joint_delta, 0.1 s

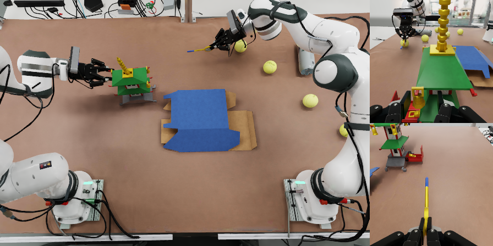R joints 3 59 24 -68 44 123 -109, 687 -111 112, -13 82 -56, 99 15 -1, 7. L joints 19 15 -11 -135 -74 109 147, 487 368 172, 8 -93 -35, -100 -8 0, 45. Camera -81 21 1039, 35 1 -94, 0 -100 -1

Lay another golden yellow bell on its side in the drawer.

R500500500500500500500493 L500516499512493501504460
